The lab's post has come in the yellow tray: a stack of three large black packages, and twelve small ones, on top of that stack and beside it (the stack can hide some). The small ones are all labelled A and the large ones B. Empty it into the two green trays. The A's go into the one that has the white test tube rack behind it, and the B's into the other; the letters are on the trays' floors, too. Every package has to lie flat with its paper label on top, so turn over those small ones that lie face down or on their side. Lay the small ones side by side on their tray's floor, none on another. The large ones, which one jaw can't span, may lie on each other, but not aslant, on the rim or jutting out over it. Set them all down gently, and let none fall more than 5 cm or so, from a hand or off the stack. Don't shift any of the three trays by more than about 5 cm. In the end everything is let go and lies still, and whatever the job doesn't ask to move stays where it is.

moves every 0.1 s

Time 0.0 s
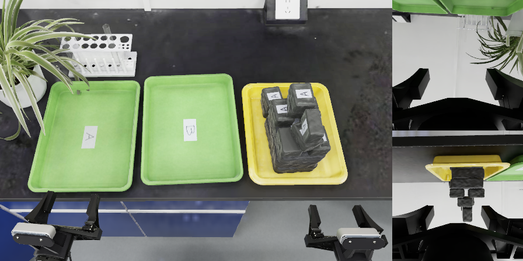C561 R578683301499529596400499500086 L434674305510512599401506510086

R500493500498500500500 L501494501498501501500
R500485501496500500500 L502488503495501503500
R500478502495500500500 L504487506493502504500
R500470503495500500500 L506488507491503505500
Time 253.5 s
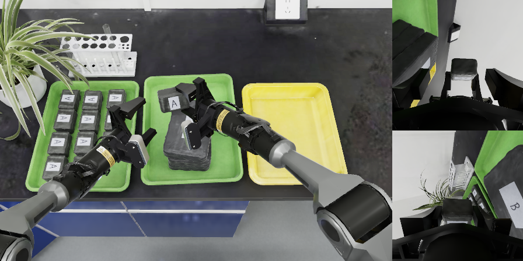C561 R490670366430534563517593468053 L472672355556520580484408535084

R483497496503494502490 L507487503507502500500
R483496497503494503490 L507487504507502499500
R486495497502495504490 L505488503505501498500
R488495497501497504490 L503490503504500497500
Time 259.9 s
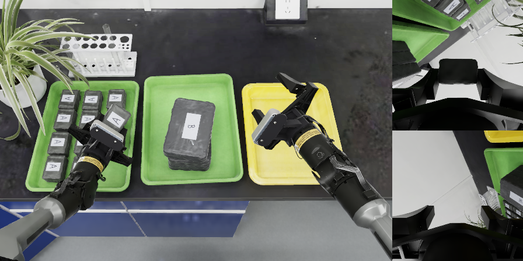C561 R541647353463526589455579458085 L447681353512536592421448531053

R532517492490513508500 L491521486490492491490
R535518490489514510500 L491523483489491490490
R528519493491511507500 L494520486491493492490
R529520491491511508500 L494523484490493491490
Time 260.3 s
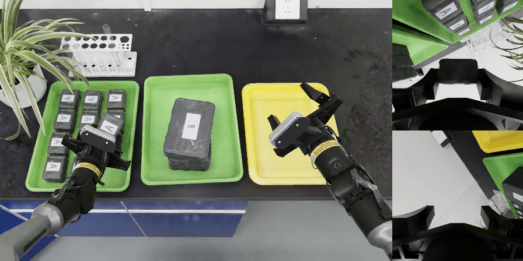C561 R549647349471527592441571461085 L443685349506542590412459525053

R531522487490513510500 L493525481489491489490
R525521491491510507500 L496522484491494492490
R526523489490511509500 L496524482490493491490
R528525486489512511500 L496526480489492489490
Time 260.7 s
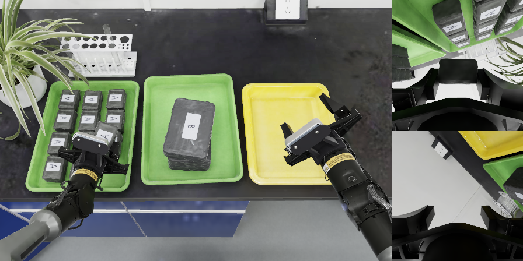C561 R557649343479529593430562465085 L441688345502548588406472518053

R532528480488515514500 L496531475487491487490
R532531478488515515500 L497534472485490485490
R530533477488515516500 L499537471485490486490
R528534477488515516500 L500539471486491486490
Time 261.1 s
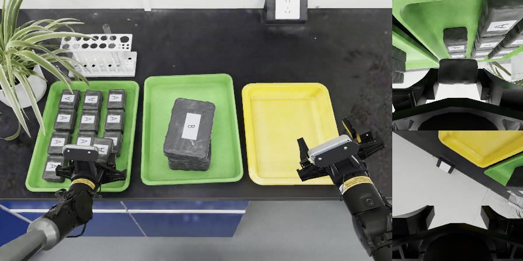C561 R568653332490533594412541476085 L438696337499559581400494502053

R525536476488514517500 L501538477489495492490
R522538476488514517500 L503536483491500496490
R518539477488513516500 L504537490493503501490
R515538480488511515500 L504536494495505503490
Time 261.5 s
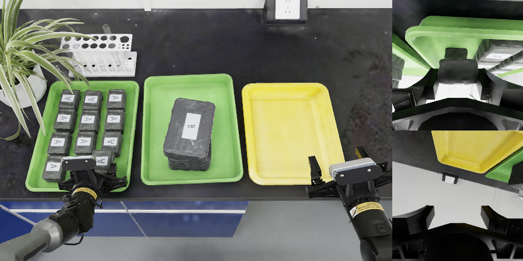C561 R575659322496537593403520488085 L438704333498563577400503496053

R512533486489509511500 L503532495496505503490
R509530490490507509500 L503527496497505503490
R507529493491506507500 L502523497496504503490
R507528495491505506500 L502521497496504503490
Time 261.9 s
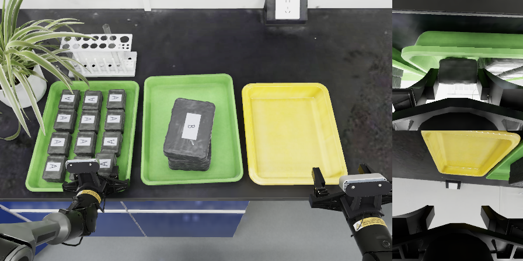C561 R577664316498540592400506495085 L438709334498563577400502496053

R506526496491505505500 L501520496496504502490
R505524498492504504500 L502518496497504502490
R505523498492503503500 L501517496496504502490
R505521501492502501500 L501515494496504503490
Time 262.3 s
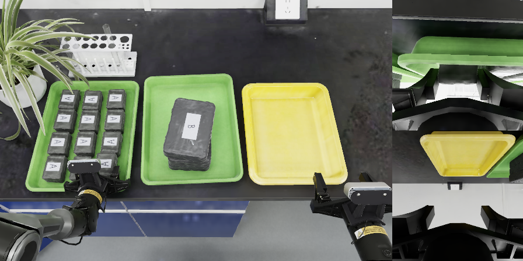C561 R577665314498540592400500498085 L438711334499563578400502497053

R504520503492502499500 L503515496496504502490
R504518505492501498500 L504514498497504502490
R504517505492500497500 L505514499497504502490
R503517505493500497500 L505512499498504502490
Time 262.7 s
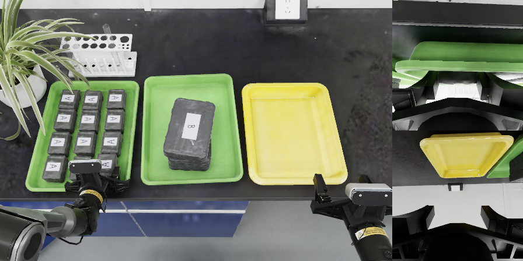C561 R578666313499541591400498500085 L438713335498564577400502496053

R503517506493500496500 L504510498498504502490
R503516506493500498500 L505509497497504502490
R502512505495500499500 L505509496497505502490
R501506503 L505509496497505502490
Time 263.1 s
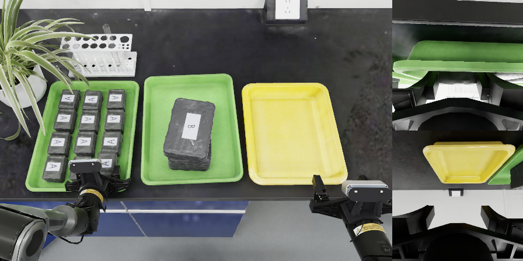C561 R578670314499546589400500499085 L438713335498563578400502497053

R500502502 L505510495497505502490
L503508496497503501490
L501505497
L500503497
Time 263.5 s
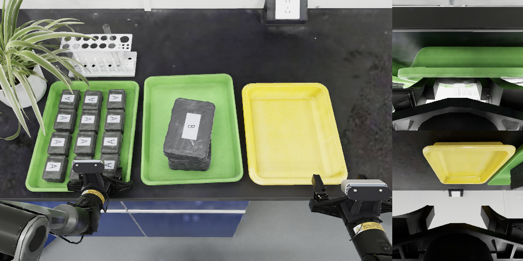C561 R578670314499546589400500499085 L439715335500564577400500500053

L499503497
L499503497
L499503498
L500502499
